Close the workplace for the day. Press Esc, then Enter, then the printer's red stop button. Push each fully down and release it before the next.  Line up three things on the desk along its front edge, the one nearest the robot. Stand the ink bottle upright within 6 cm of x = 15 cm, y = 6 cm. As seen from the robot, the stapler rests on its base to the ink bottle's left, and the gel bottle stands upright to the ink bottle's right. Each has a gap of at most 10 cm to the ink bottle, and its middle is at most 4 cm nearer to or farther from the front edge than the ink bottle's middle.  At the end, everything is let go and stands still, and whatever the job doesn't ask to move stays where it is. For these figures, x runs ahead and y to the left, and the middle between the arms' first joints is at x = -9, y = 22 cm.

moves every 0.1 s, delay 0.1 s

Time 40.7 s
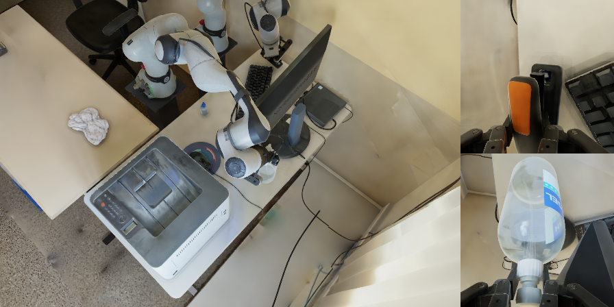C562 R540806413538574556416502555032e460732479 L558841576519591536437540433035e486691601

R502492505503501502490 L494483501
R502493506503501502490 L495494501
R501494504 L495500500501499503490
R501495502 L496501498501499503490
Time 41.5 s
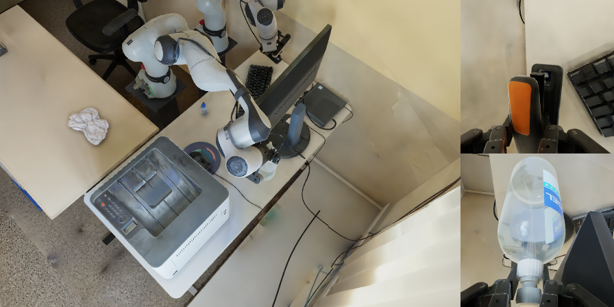C562 R541803414538573557417499556032e459732479 L556834577521591536437541434035e476691606

L504500497
L503500498
L502501498
L500503499
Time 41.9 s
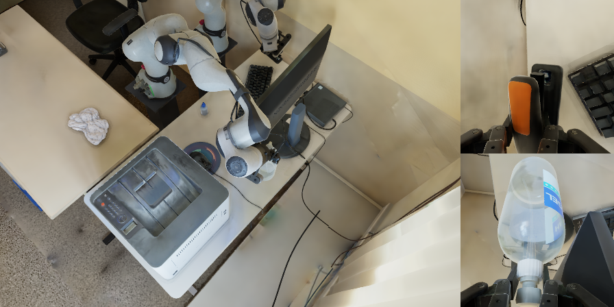C562 R541803414538573557417499556032e459732478 L557834576521591536437541434035e476691606

L500503499
L499503500
hold
hold
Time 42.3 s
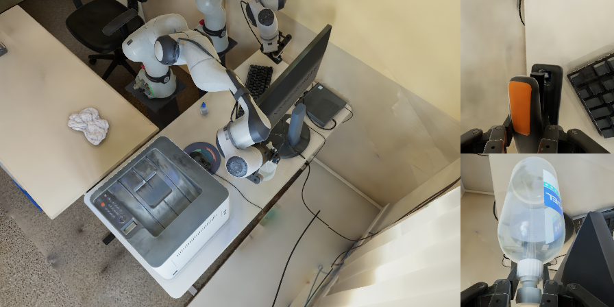C562 R541803414538573557417499556032e459732478 L557834576520591537437541434035e477691605

hold
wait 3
R491497489499501500490 L492499490500495499490
R481494478499503500490 L484499481500489499490
R466491464499505500490 L469500464500480499490
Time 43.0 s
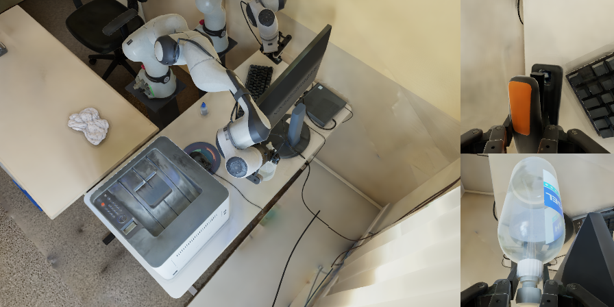C562 R540803413538573557417499556032e459732478 L556835575519591536438540432035e477691605

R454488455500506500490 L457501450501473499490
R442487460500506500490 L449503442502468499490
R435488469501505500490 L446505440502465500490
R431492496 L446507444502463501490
